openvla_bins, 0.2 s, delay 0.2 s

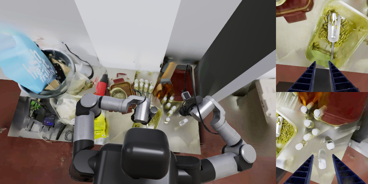R 296 113 1124, -10 7 99, 94 -32 11, 46. L 23 184 1144, -1 31 95, 100 -7 3, 32. Camera 1293, 1 -31 -95

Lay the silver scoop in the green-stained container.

done
